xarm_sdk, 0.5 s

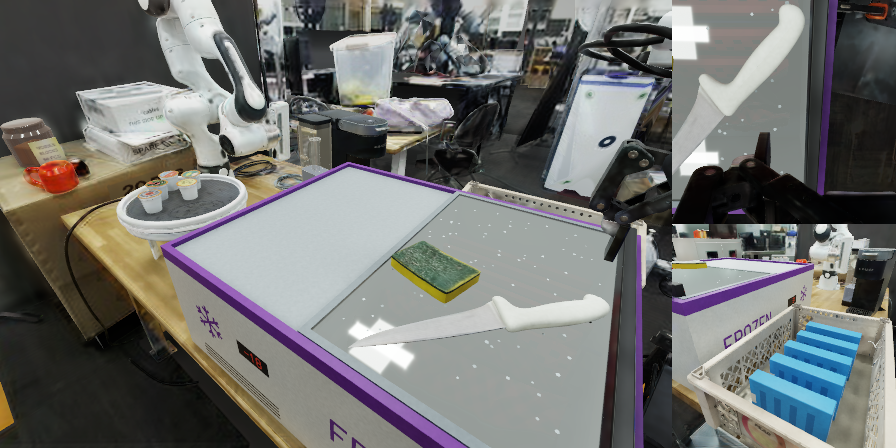R 248 266 371, -1 0 -100, -98 -22 1, 88. Camera 258 629 553, 68 -53 -50, -62 -78 -1
arm.set_servo_cartesian([248.4, 266.4, 370.8, 179.7, 0.2, -77.2])
arm.set_gripper_position(850)

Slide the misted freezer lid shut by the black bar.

arm.set_servo_cartesian([247.3, 265.9, 369.6, 179.8, 0.3, -77.2])
